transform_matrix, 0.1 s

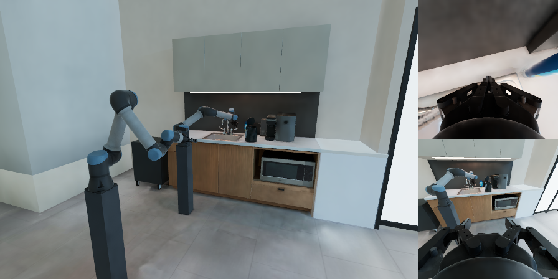R 434 -126 250, 19 93 -31, 98 -20 -2, 85. L 402 1491 112, 12 49 -87, 97 -24 0, 1. Camera 1099 -1557 611, -33 92 -22, 94 34 0
right matrix: 0.078 0.979 0.187 0.434 0.297 -0.202 0.933 -0.126 0.952 -0.017 -0.307 0.250; gripper: 0.085
left matrix: 0.210 0.970 0.120 0.402 0.840 -0.242 0.485 1.491 0.500 -0.001 -0.866 0.112; gripper: 0.001

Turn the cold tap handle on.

right matrix: 0.078 0.979 0.187 0.434 0.297 -0.201 0.933 -0.127 0.952 -0.017 -0.307 0.250
left matrix: 0.209 0.970 0.122 0.414 0.842 -0.242 0.483 1.489 0.498 0.002 -0.867 0.092; gripper: 0.000
